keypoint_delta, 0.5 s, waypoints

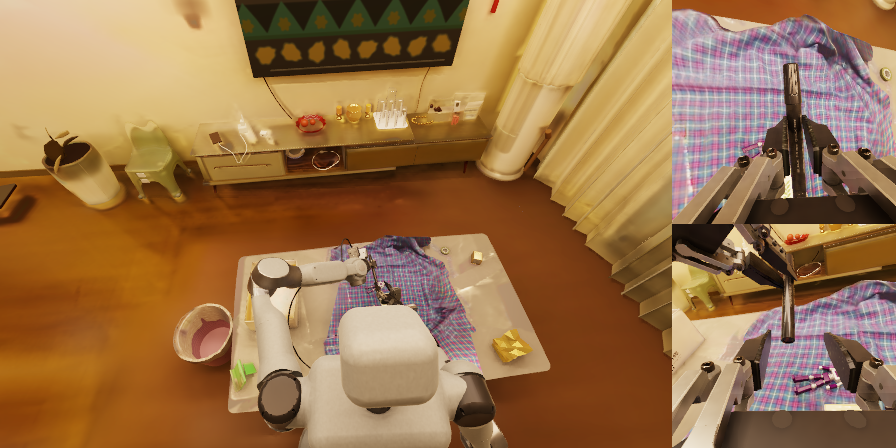R 165 1257 647, -35 31 89, 93 25 28, 49. L 133 1237 733, 32 80 51, 91 -40 5, 13. Camera 1427, -2 78 62, 100 3 0

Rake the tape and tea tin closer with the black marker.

R500500501503502501495499499 L504501502486506501510495502
